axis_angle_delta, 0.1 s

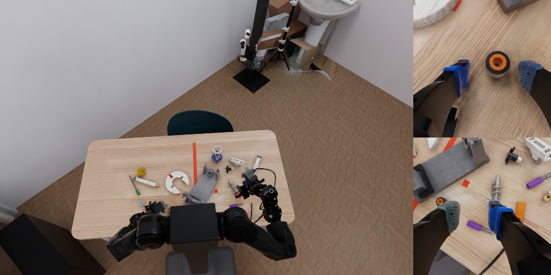R 220 -222 207, 48 42 -77, 48 -86 -17, 32. L 176 151 20, 40 -65 -65, -85 -53 1, 54. Camera -162 -38 1334, 50 -3 -86, -8 -100 -1

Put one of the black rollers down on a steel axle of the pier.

right position: 0.0 0.0 0.0; gripper: 3.2
left position: 0.1 -0.5 -0.3; rotation: 0.89 -0.06 -0.45 0.1; gripper: 5.5
